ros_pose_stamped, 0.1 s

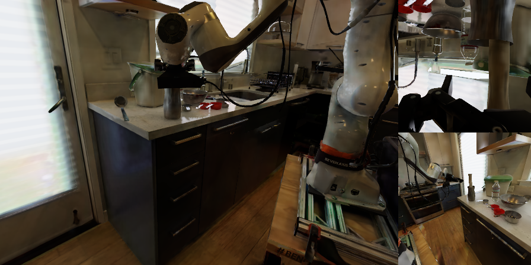R 618 70 218, 54 -77 -34, 81 59 -5, 85. Camera 135 741 267, 44 -83 -35, -87 -49 6
pose: {position: {x: 0.6181, y: 0.0703, z: 0.2181}, orientation: {x: 0.357, y: 0.736, z: -0.281, w: 0.502}}
gripper: {position: 0.0854}

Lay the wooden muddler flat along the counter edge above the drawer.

pose: {position: {x: 0.6407, y: 0.0817, z: 0.2138}, orientation: {x: 0.367, y: 0.721, z: -0.269, w: 0.523}}
